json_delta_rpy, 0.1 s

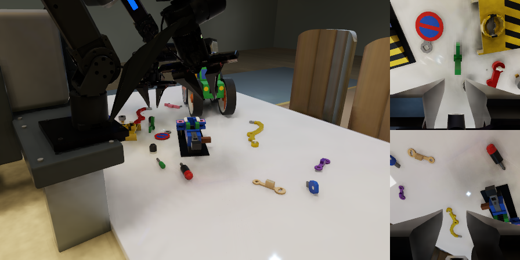R 245 -272 221, 41 1 -91, -49 85 -21, 28. L 322 115 91, -1 -3 -100, -68 73 -2, 28. Camera -146 -737 383, 56 74 -37, 79 -61 0

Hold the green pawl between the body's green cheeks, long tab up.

{"right": {"position": {"x": 0.1, "y": -0.6, "z": 0.2}, "grip": 0.34}, "left": {"position": {"x": -0.4, "y": 0.2, "z": -3.2}, "grip": 0.32}}
